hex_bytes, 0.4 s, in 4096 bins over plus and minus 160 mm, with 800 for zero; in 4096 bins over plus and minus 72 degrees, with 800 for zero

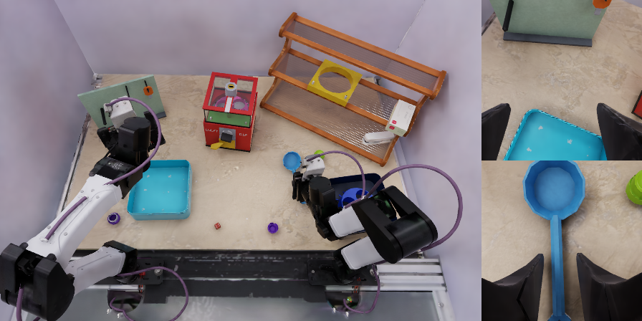R 211 936 442, -18 44 88, 98 0 20, 35. L -281 748 489, -35 42 84, 91 -7 41, 90. Camera 963, 2 88 48, 100 -2 0

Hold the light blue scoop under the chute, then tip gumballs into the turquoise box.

7C281288B7FC7FE8019C4800800800800800800000
